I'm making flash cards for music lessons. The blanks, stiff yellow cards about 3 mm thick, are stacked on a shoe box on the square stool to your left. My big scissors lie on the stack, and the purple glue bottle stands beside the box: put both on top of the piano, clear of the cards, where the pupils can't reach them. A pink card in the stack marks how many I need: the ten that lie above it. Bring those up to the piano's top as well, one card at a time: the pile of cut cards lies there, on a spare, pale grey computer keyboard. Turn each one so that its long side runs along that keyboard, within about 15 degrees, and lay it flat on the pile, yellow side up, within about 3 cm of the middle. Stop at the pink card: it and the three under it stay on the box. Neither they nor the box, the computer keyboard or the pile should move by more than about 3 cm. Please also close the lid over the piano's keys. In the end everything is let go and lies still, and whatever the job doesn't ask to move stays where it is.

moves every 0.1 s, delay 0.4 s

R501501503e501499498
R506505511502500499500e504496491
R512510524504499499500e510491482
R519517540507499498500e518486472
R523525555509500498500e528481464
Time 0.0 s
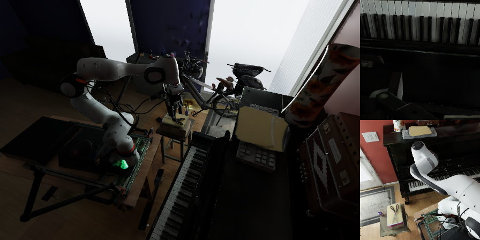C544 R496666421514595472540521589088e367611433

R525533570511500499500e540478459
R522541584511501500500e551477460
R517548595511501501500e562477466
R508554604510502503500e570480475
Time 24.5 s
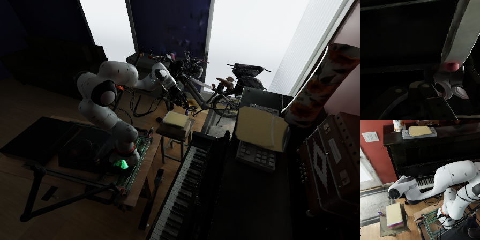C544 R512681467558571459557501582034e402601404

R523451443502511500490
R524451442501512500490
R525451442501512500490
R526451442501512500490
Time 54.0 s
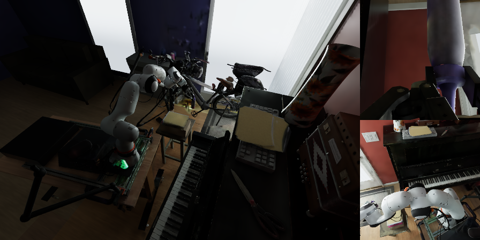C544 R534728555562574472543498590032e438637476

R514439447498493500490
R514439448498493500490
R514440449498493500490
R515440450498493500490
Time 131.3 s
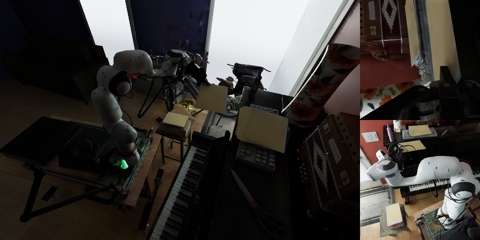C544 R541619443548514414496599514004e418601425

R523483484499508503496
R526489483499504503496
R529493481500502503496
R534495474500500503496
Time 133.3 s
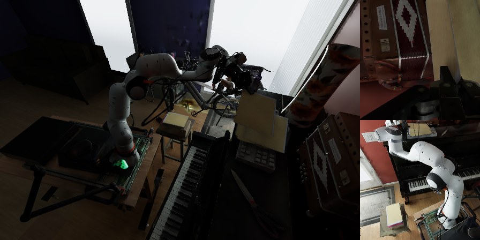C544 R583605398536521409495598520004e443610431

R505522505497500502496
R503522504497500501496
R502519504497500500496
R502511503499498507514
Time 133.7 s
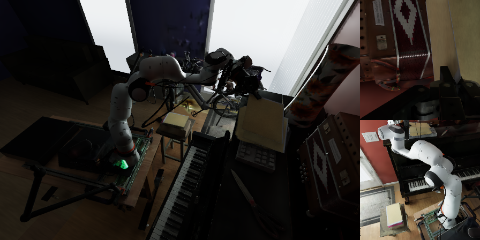C544 R588607392537521409494598520004e447612430

R502503502502496514514
R503503500504494521526
R505501499506493524517
R507500498506492525518
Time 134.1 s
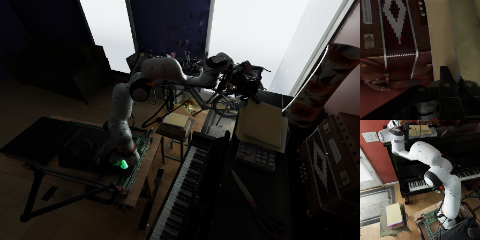C544 R589613393536521409493598520004e448613430

R510502500506492525513
R510502503505492523509
R509503505504493521500
R502503513501496515500
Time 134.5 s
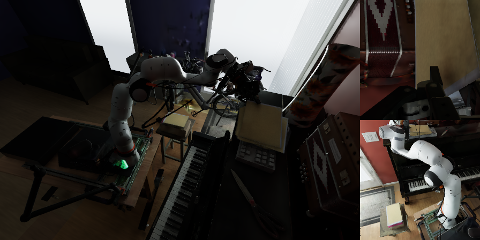C544 R588615392535533413475593525027e448613430

R496502519500498510500
R489500527499500507510
R484498532499501505510
R474494533499499503523
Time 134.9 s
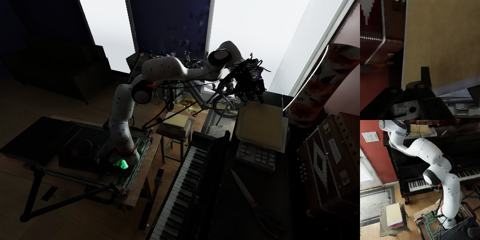C544 R590615391535546419455585528040e451615428

R465492533498498500515
R455490530498497498514
R452495532498497497514
R452500534497496496509
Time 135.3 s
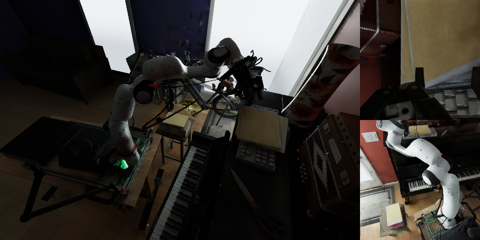C544 R589615398535548420451582528051e451615430

R455505536496495495507
R460510539495494494504
R465513540494494494500
R469514541494493493500
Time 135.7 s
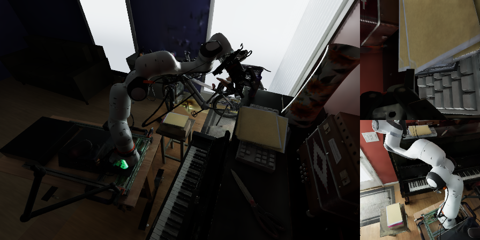C544 R582611408540547422453584527071e443610430

R472513541493493493505
R474512541493493492505
R477510539494493492500
R481507527495494494500
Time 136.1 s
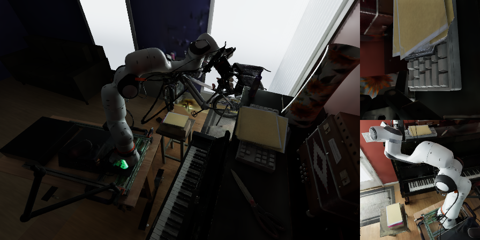C544 R573613421548543424457587523079e432605427

R484505522495495495504
R486503518495496495500
R488502517495496495500
R489502516495496496500
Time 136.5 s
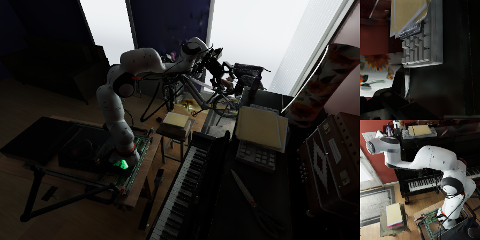C544 R567616435556537426462591517084e425603426

R490501514495497496500
R491500511496497496500
R492500509496498497500
R492500508496498497500
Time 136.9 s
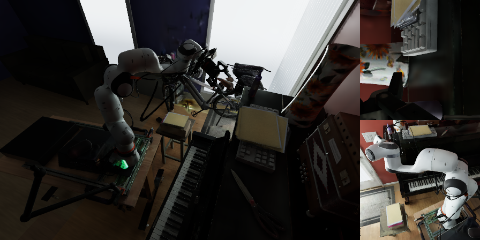C544 R564618441560534427465593514088e423602426

R492499508496498497500
R492499508496498497500
R493498506496498497500
R494498503496499498500
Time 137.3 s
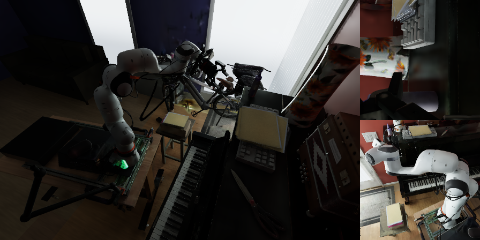C544 R562619445562532428467593512088e422602425

R495497501496499498500
R495497500497500498500
R495497500497500498500
R495497500497500498500
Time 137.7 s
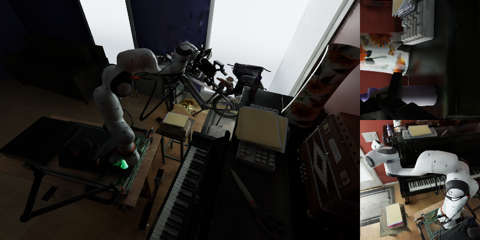C544 R561619447563530429468594511088e421602425

R496498499497500499500
R496499499
R497499498
R498499498
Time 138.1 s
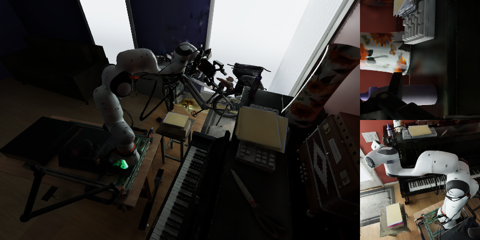C544 R561619447564529429468594510088e421601425

R499499498
hold
hold
hold
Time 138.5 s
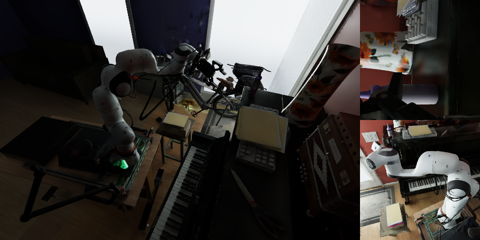C544 R560619448565527429469595508088e420601425

hold
hold
R502512507500498503500e502501502
R506547523499493511500e507502507
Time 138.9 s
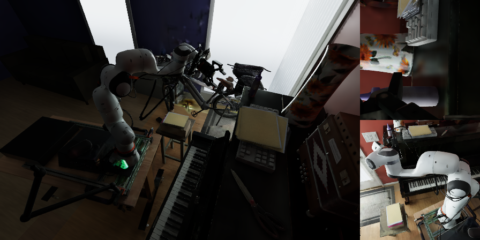C544 R560619447564527428469595508088e420601425

R507599546500486524500e515505514
R503658568501478538500e525509522
R502629555501482532500e523508519
R487656560504479538500e530511520
R489606541505485528500e522508512
R469643550509481538500e530512511
R476602535508486528500e523509506
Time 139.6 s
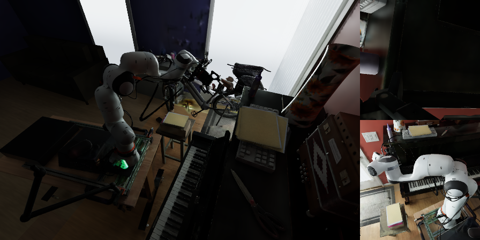C544 R560646459565541436449586502088e423602428

R452638547514483537500e532513506
R464598535512488527500e525510503
R438622546518486535500e533515502
R418628554524485539500e539518498
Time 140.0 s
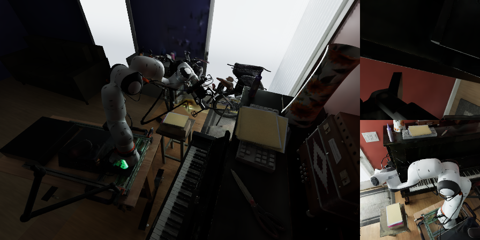C544 R553686474558563448424565494088e430605433

R434597543521489531500e531515497
R429587543523491529500e534517493
R431569543525494526500e532516490
R434557543525495524500e530516488
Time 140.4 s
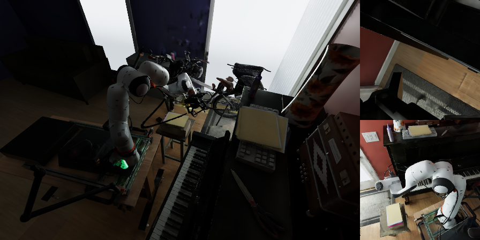C544 R537723486539585464408537488088e438609435

R452538533521498518500e524513489
R476518522514499510500e516508491
R494505514510500505500
R502498511507500502500
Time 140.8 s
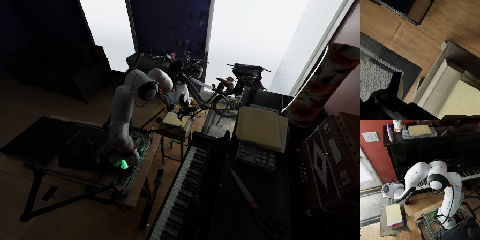C544 R513751498512598485402510484088e447613435

R504496509506501501500
R504496508506501501500
R504496508505501501500
R504497505504500501500
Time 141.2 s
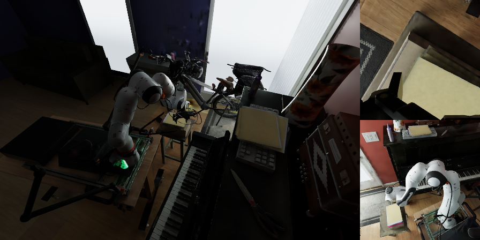C544 R502759503501600495401500483088e452616433

R503499503
R502500503
R500501502
hold
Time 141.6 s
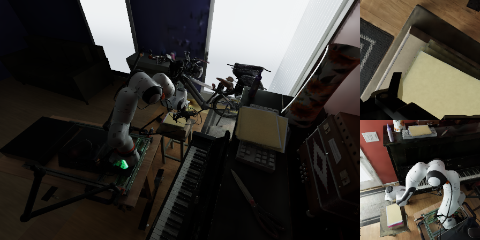C544 R503758504501600498401500484088e452616432

hold
hold
hold
hold
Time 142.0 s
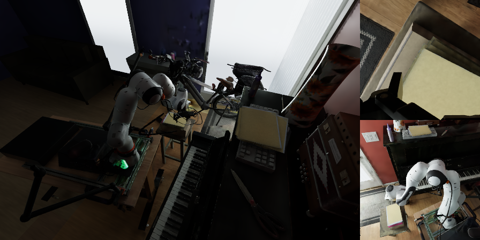C544 R504758505500600500401500483088e453616432

R503514501500499500500e510508503
R503543502500495500500e528526510
R503559502500492500500e536535514
R503552502499494500500e532531514
R503535504499497500500
R506516504
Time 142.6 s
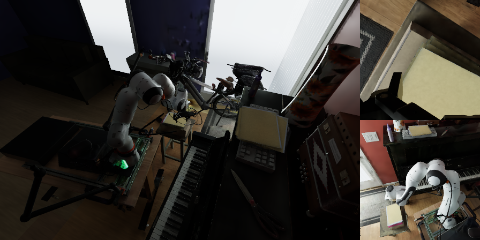C544 R503759505500600500401500483088e454617432

R508503504499500497500
R507499502499500496500
R506499500498500496500
R504500499498500497500
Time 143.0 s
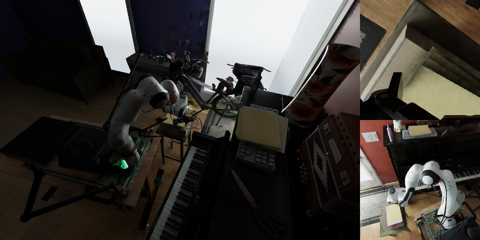C544 R502773505497600501403497477088e461624434

R502500499
R501499498
R501499498
R501499498
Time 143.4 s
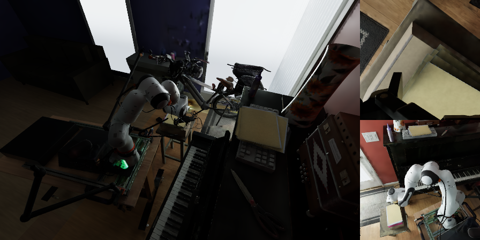C544 R503773506499600501403499476088e462625435

R500499498
R500499499
R499499499
R499498499
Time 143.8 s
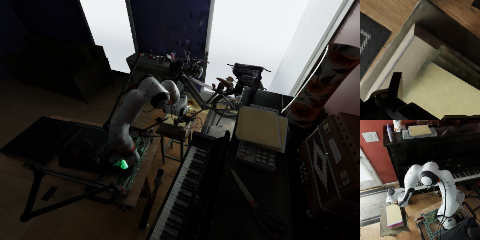C544 R504773506500600500403500477088e462625436

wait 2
R498499499
R498500499
R498500499
R498500499e500499500
R498501499e500500500
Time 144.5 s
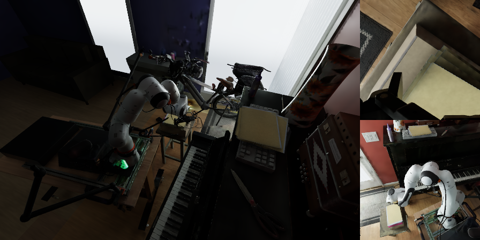C544 R504773506500600500403500477088e462625436

R498501499e500500500
R498501499e500500500
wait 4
Re500500500
R500500500500497500500e500500500
R500500500500494500500e500500500
R500500500500489500500e500500500
R501500499500483500500e500500499
R501500499500479500500e500500499
R501500499500475500500e500500499
R501500499500472500500e500500499
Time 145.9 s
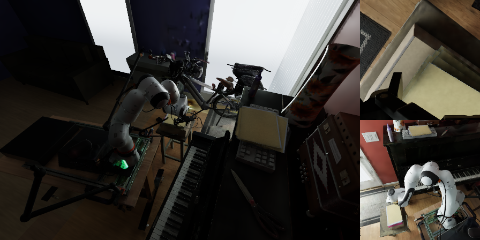C544 R504773506500600500403500475088e462625436

R501500499500469500500e500500499
R501500499500466500500e500500499
R501500499500464500500e500500499
R501499499500463500500e500500499
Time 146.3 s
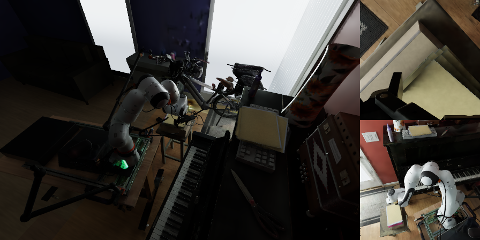C544 R504773506500600500410500457088e462625436

R501499499500462501500e500500499
R501499499500461501500e500500499
R500500499500460501500e500500499
R500500499500460501500e500500499
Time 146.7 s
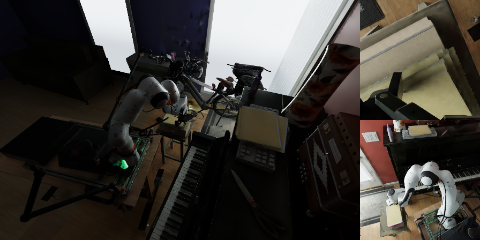C544 R504773506501600500428500430088e462625436

R500500499500460501500e500500499
R500500499500461501500e500500499
R500500499500462501500e500500499
R500500499500464501500e500500499
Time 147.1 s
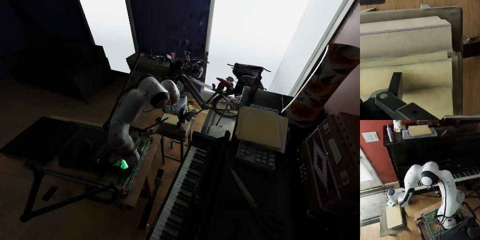C544 R504773506501600500460500408088e462625436

R499500499500465501500e500500499
R499500499500467501500e500500499
R499500499500470501500e500500499
R499500499500473501500e500500499
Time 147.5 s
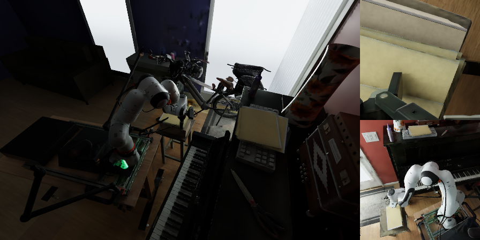C544 R504773506501600500497500400088e462625436

R500499499500476501500e500500499
R500499499500480501500e500500499
R499500499500484501500e500500499
R499500499500489501500e500500499
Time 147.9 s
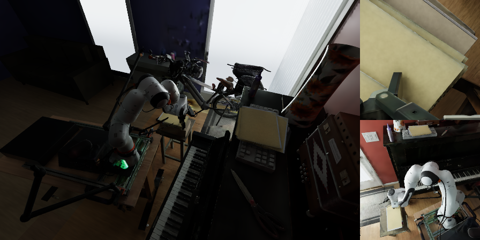C544 R504773506501600500528500404088e462625436

R499500499500493501500e500500499
R499500499500495501500
R499500499500496501500
R499500499500497501500
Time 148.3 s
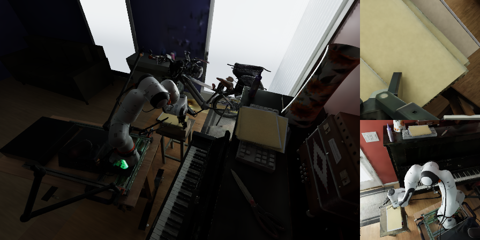C544 R504773506501600500545500411088e462625436

hold
hold
hold
hold
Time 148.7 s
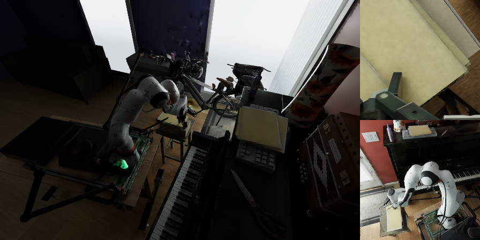C544 R504773506501600500548500413088e462625436

hold
R489485505498508499500
R478470509496515497500
R468469513494521494492
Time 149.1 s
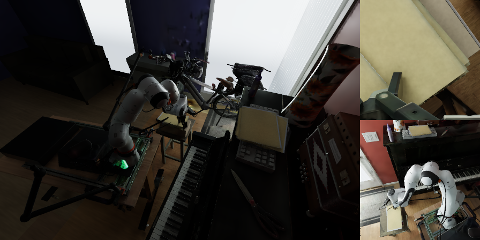C544 R504773506500600500550500413088e461625436

R462474514493525491492
R461482513493526489489
R464489510494527488500
R471493508496527486492
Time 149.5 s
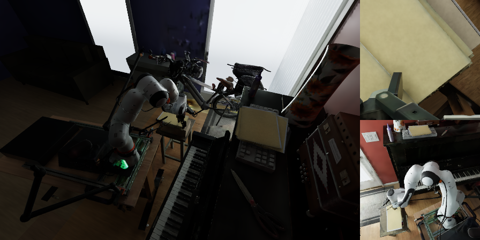C544 R501770507500600498543498410088e459623437

R475495507497526484495
R478496507499526483492
R479496508500526483500
R480497509503525482493
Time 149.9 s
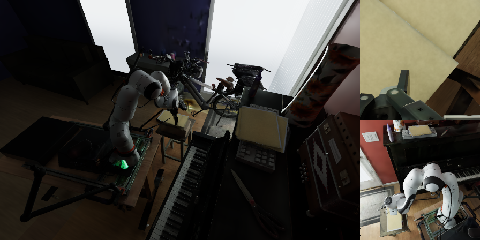C544 R488764512506599491520489402076e449617442

R481497509504524482500
R481498510506523481492
R482498511508523481500
R482497512510522481493
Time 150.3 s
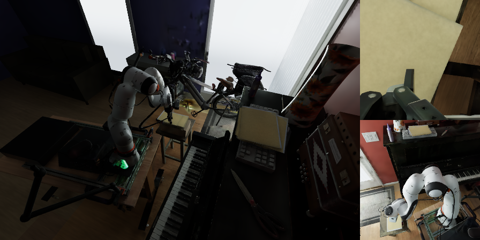C544 R479764514517597485492486401067e442615447

R483496513512522482500
R484494513513521482495
R484493514515521483500
R484492515517520483500
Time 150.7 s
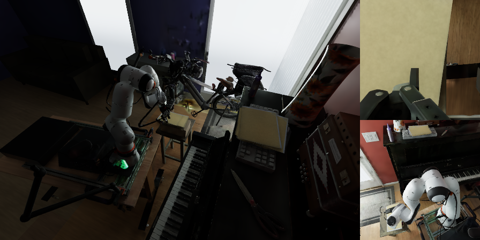C544 R471764517529594484468494405059e436614451

R484492516518519484500
R483492516519518485500
R483493517521517486500
R483493518522516486500
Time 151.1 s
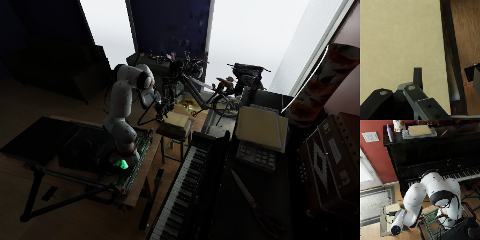C544 R465762520541590487449511415053e431613454

R482494518523516487500
R481494519524515489500
R480495520525514490500
R479499520526513492500
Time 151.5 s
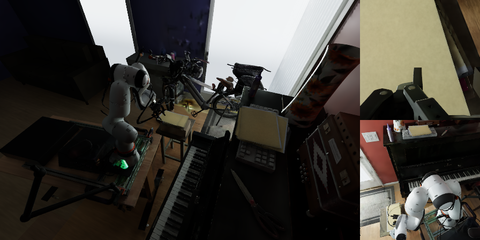C544 R459760525551586494437532429053e426613455

R478504520527512492500
R476517520527511494500
R475530519525510496500
R478534517520507498500
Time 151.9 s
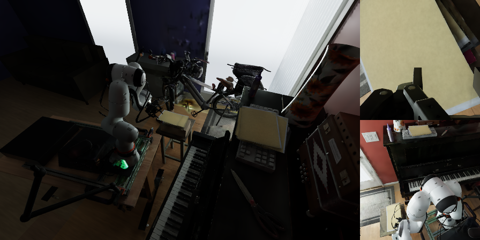C544 R453759529560580503432553449053e423613457

R488535514515504495500
R498533515511502491500
R507527517509500488500
R511524518508499489500
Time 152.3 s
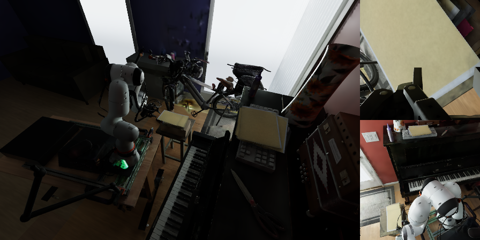C544 R447761533566573515432567471053e420614460

R512520517507499490500
R508517516506499494500
R507514515505499496500
R506512515505498496500
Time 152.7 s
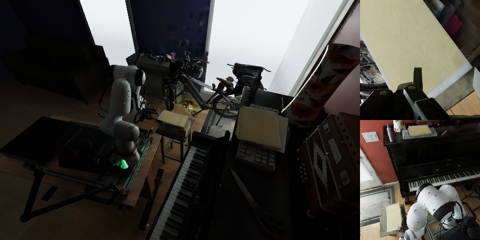C544 R447766533574565519438576480053e420619467

R507511514504498496500
R507512513504498496500
R506513513504498497500
R506513513505498497500
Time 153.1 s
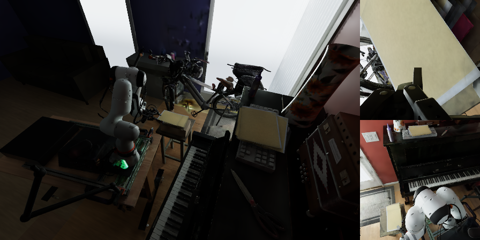C544 R451768534579558520444581482053e420623472

R503513512504498498500
R500512511504498499500
R498512511503497500500
R497511511503497500500
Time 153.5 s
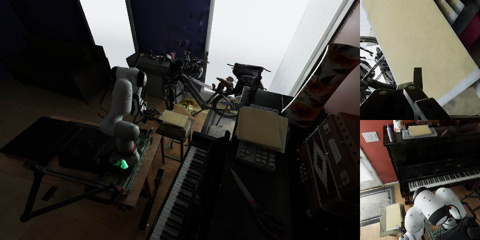C544 R454768535581555520448584483053e420625473

R497511511503497500500
R497511511503498500500
R497511509503498500500
R498509506
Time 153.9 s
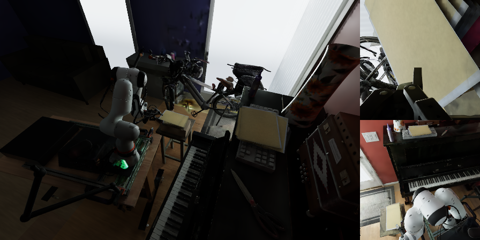C544 R455769535582553521449585484053e420626474

R499505503
hold
hold
R500497500
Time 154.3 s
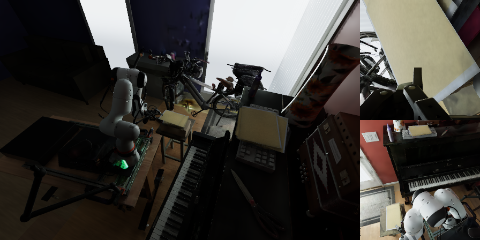C544 R454771538582553524450585485053e419627476

R500497499
R500497499
R500498499
R500498499
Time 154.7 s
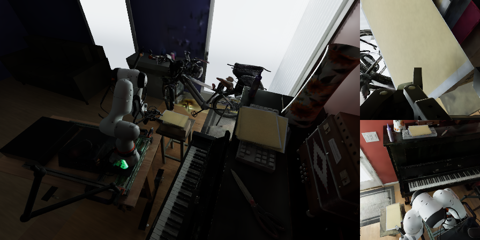C544 R454772538582553524450585485053e419629477

R500498499
R500498499
R500498499
R505497500500499498500
R510495502501497497500
R510494502501497495500
R509495500502499494500
R503494498502500495488
R498494497502500495488
R497490497503500491475
